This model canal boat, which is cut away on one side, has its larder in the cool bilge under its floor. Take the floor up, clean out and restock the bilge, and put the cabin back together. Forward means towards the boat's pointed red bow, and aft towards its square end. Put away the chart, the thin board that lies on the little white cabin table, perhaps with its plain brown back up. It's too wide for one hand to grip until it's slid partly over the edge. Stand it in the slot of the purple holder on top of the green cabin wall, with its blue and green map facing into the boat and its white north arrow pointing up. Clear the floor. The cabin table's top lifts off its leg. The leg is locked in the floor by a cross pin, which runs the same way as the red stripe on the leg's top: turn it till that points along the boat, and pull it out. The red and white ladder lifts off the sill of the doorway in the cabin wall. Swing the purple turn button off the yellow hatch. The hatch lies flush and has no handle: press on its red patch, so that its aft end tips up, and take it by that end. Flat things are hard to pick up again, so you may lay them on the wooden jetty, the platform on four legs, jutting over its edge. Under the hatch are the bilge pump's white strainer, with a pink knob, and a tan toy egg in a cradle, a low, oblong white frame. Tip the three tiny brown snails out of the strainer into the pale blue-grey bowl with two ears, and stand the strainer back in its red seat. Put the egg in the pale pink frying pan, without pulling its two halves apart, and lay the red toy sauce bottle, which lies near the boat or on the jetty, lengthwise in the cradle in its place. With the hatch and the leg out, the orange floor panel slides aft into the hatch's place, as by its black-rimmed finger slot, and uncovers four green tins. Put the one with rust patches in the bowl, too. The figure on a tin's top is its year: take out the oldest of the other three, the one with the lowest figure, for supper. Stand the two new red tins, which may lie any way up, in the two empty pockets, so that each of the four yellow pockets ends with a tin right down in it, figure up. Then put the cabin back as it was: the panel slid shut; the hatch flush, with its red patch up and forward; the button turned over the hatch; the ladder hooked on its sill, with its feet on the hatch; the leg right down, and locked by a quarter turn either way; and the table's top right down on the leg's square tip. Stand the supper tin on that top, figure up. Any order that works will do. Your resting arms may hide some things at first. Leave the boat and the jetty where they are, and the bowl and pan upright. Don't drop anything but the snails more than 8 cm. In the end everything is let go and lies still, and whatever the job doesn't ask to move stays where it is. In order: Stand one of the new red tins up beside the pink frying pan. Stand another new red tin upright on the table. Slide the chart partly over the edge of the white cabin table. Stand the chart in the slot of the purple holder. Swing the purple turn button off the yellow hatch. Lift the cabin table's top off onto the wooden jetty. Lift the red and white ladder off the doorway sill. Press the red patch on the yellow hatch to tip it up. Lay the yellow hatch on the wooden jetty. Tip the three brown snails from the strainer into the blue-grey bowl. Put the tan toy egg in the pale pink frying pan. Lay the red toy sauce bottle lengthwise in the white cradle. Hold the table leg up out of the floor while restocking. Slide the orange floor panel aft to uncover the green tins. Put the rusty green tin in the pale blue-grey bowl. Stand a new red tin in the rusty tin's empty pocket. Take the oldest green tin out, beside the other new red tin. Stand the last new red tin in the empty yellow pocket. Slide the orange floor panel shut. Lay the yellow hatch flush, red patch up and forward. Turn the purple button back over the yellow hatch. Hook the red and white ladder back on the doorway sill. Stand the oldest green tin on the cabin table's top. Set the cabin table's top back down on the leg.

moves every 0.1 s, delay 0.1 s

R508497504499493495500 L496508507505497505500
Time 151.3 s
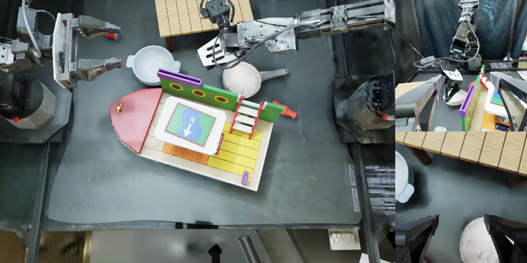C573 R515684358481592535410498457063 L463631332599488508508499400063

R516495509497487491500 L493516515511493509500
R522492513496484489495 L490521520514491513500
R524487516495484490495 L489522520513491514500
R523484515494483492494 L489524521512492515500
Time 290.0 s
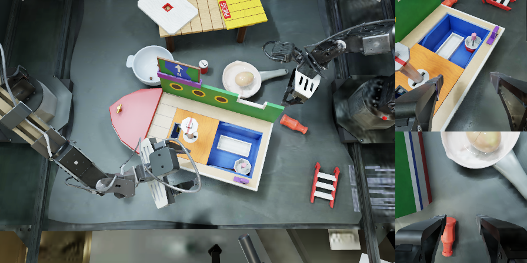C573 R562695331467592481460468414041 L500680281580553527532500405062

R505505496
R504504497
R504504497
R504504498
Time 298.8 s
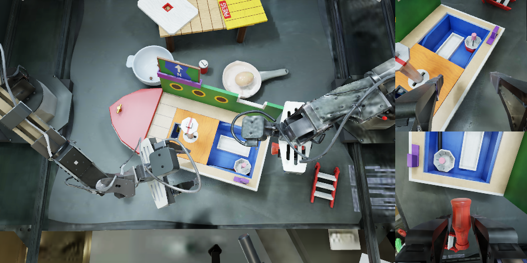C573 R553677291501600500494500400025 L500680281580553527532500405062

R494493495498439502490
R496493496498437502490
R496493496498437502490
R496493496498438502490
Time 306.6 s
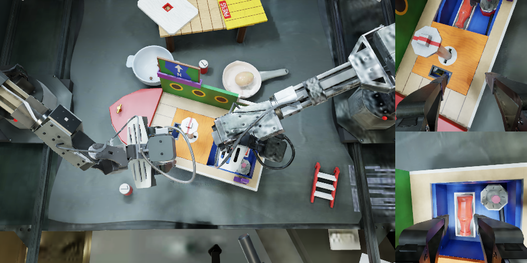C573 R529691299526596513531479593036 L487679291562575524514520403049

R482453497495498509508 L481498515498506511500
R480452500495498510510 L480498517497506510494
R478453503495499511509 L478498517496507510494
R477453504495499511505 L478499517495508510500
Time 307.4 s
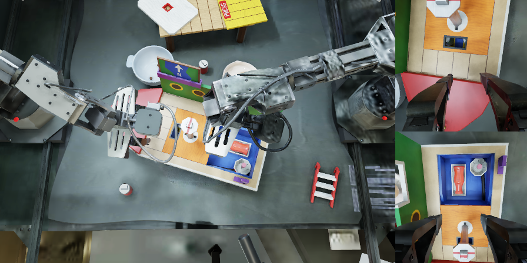C573 R514667300507600504529494595054 L472677303546588507487515402036

R463487509497500505500 L478500516492506502500
R466491508497500505500 L481500514492504501500
R472492507498500504500 L484501511493504501500
R483493504499500503500 L491502506496502500500
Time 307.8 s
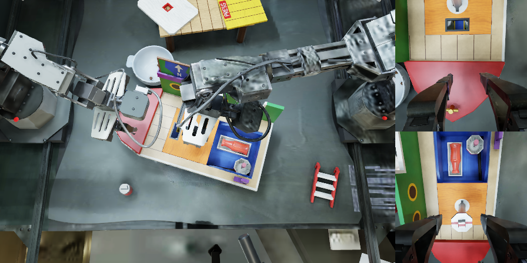C573 R502663303502600501529499596054 L465676308544590496477507403035

R490499502 L492502506496501499500
R493502501 L491501505496502498500
R493504501 L491501507496501498500
R493502502499500503500 L492502507496500498500
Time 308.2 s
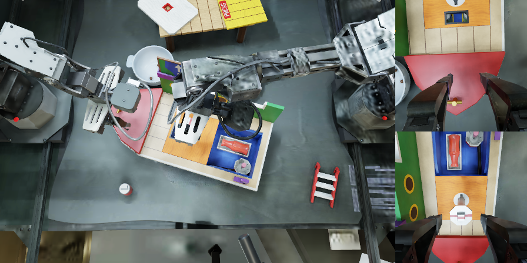C573 R499665303502600500529499596054 L461676311545589491474504404035

R494501502 L493502506497500498500
R496502503 L493503505497500499500
R497503502 L494503505497501499500
R497504502 L494503505497501499500
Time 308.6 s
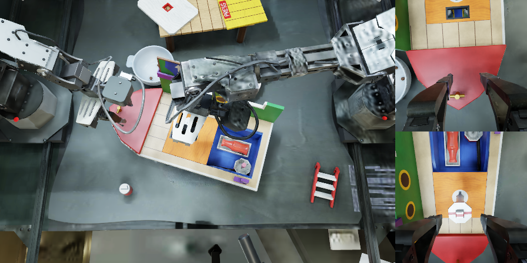C573 R497666303500600499529501596054 L459676313547587488472502404035

R498503501 L496502503
L498503501
L499503500
L500504500
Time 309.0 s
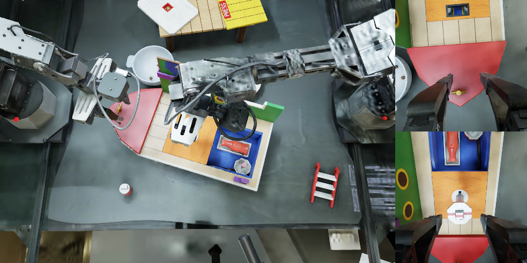C573 R497667303500600500529501596054 L457675314548586486471501404035

L500503500
L500503500
L500503501
L500503500
L500502500
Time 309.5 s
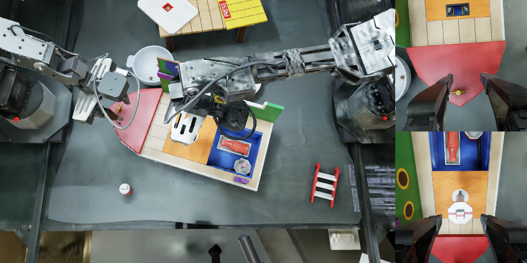C573 R497667304500600499529501596054 L457676314548586486471501404035

hold
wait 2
R500505500
R500510500
R502513500
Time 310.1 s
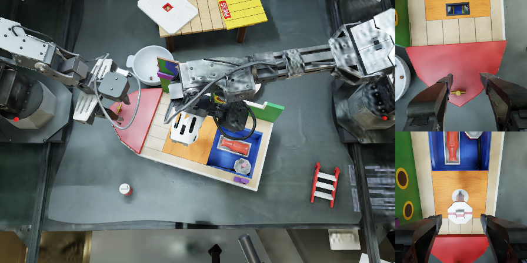C573 R497668304499600499529501596054 L457676314548587486471500404035

R502512500
R502510500
R502507500
R502507500
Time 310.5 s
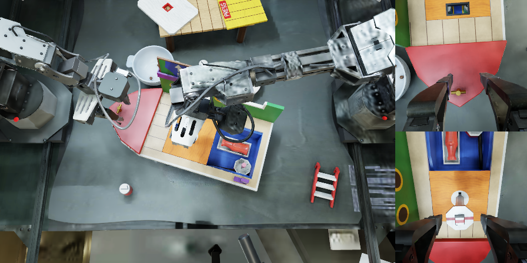C573 R497672304499600499529501596054 L457676314548587486471500404035

R502508500
R502507500
R502505500
R501502500
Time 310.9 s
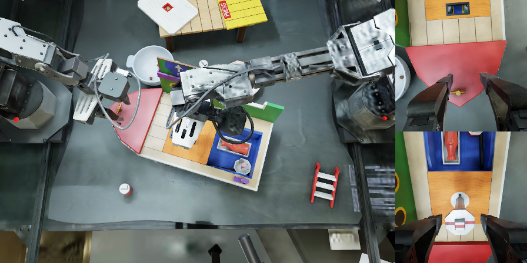C573 R497675304499600499529501596054 L457676314548587486471500404035

hold
hold
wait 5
R501500500500500500475
R501500500500500500475
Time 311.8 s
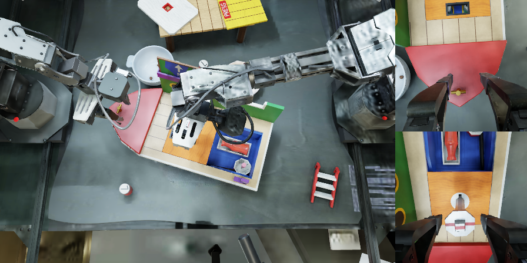C573 R497675304499600499529501596049 L457676314548587486471500404035

R501499500500500500485
R500499500500500500491
R500499500500500500491
R500499500500500500491
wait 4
R500499500500523500490
R500499500500545500490
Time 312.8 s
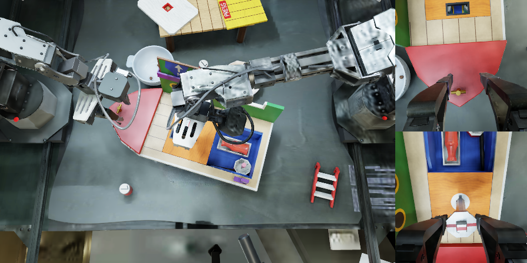C573 R497675304500600499533501594038 L457676314548587486471500404035

R500499500500558500490
R499499500500559500490
R499500501500560500490
R498500501501560500490
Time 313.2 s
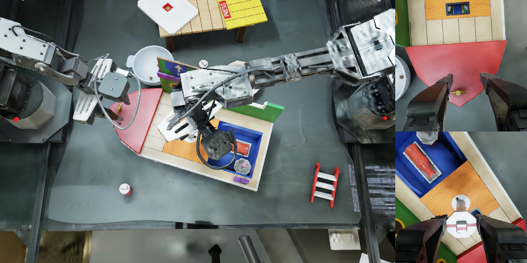C573 R498675303499600498587501550038 L457676314548587486471500404035

R498500501501560500490
R499501500500560499490
R499501500500538499490
R498501499500515500490
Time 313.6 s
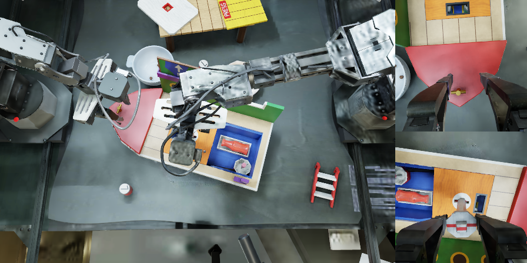C573 R498675304499600499598501479038 L457676314548587486471500404035

R499502499
R499502499
R498500499
R498497499
R499496499
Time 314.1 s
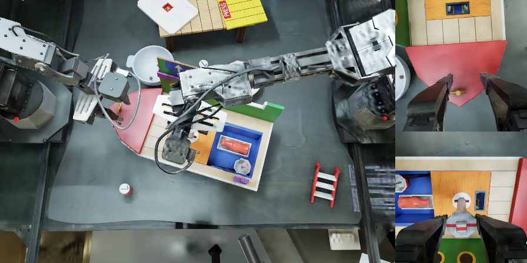C573 R498674304499600499596501471038 L457676314548587486471500404035

R498493499
R498491499
R500500500
R500500500500500500490
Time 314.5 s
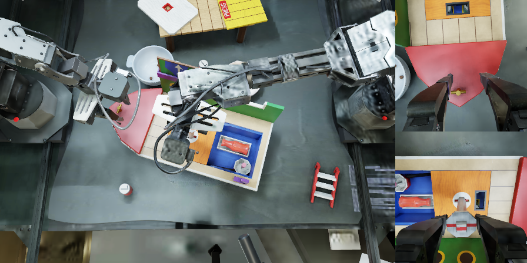C573 R498674304500600500596500471038 L457676314548587486471500404035

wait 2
R499499500500501500490
R498500499500502500490
R498500499500503500490
R498500498499503500490
R497500498
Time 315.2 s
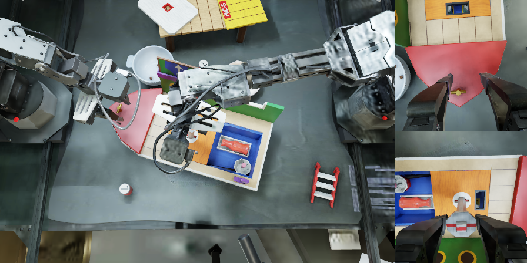C573 R498674304500600500595500469038 L457676314548587486471500404035

R497500499
R498498499
R497497498
R497496498
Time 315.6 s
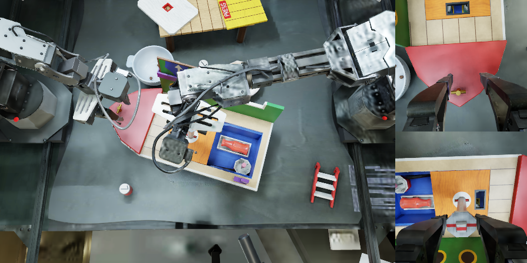C573 R498674304500600500595500468038 L457676314548587486471500404035

R497496498
R497496498
R496495498
R497494498
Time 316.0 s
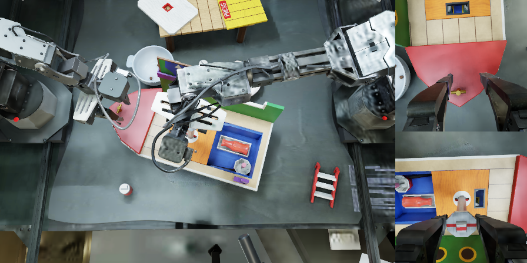C573 R498672304500600500595500468038 L457676314548587486471500404035

R497494498
R496495498
R496494498
R497494498
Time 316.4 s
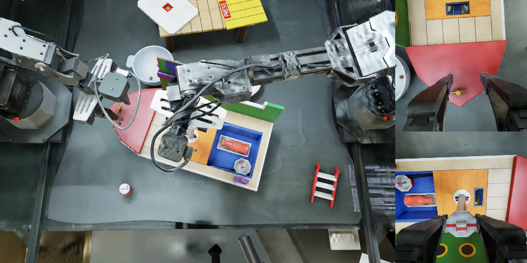C573 R498669304501600500595499468038 L457676314548587486471500404035

R497495498
R496495498
R496494498
R497495498
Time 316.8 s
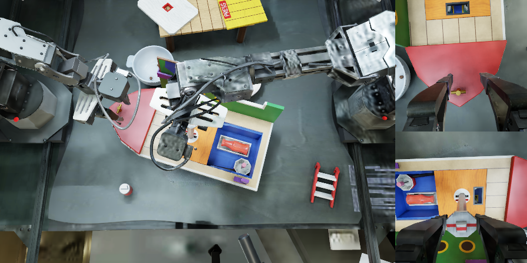C573 R498667304501600500595499468038 L457676314548587486471500404035

R496495498
R496494498
R497495498
R497495498
